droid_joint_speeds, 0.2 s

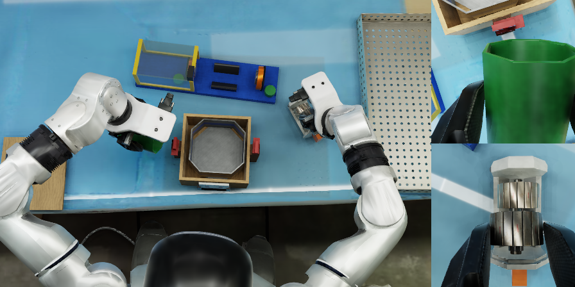R joints -85 -55 85 32 79 51 21, 375 -183 59, 33 22 -92, 53 -85 -2, 35. L joints -104 73 -91 -3 -36 21 -76, 276 130 162, -6 -26 -96, -97 24 0, 52. Camera 81 -17 955, 24 2 -97, 10 -99 0

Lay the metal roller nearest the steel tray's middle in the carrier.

[0.10, 0.05, 0.02, 0.07, -0.04, -0.12, 0.02, 1.00, 0.00, 0.00, 0.00, 0.00, 0.00, 0.00, 0.00, 0.52]
